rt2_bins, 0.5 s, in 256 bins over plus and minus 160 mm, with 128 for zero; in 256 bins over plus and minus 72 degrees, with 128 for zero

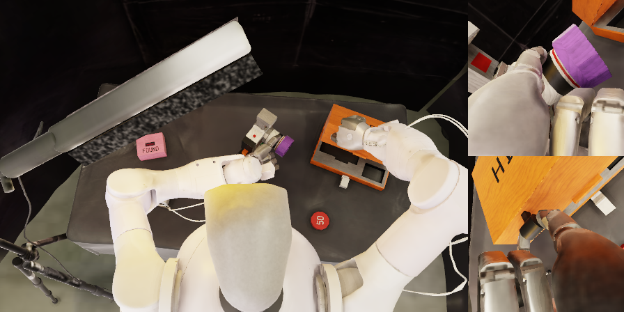R 481 -313 194, 46 -24 -86, -40 -91 3, 23, tips -37 -87 195, -35 -116 195, -18 -80 97, 2 -80 89, 20 -86 80. L 481 -100 132, 61 -79 -1, 1 3 -100, 53, tips -45 73 198, -44 139 199, -16 78 99, 5 79 94, 23 83 83. Camera 9 25 1272, 34 2 -94, 3 -100 -1

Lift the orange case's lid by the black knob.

0 201 100 157 120 109 129 209 128 128 128 128 128 128 128 128 128 128 128 128 128 128 128 128 128 128 128 128 128 145 128 128 128 128 128 128 128 128 128 128 128 128 128 128 128
